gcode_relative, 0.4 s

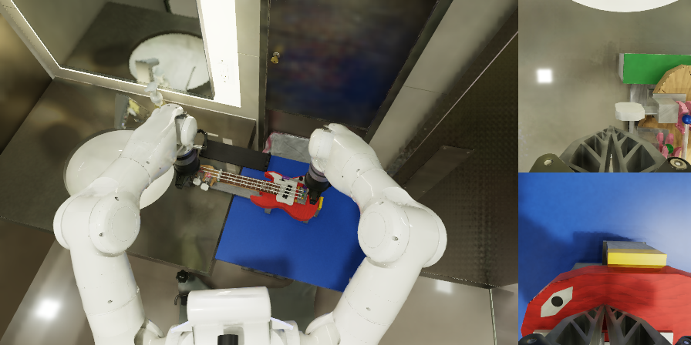R 454 -239 102, 0 0 -100, -96 27 0, 0. L 504 152 109, 0 1 -100, 96 -26 0, 0. Camera 40 -39 1083, 44 -2 -90, -2 -100 1

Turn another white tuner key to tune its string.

T1 G91 G1 X0.0 Y0.0 Z0.0 A0.0 B0.0 C0.0 S0.4
T2 G91 G1 X0.1 Y0.8 Z-3.4 A0.0 B0.0 C0.0 S0.2
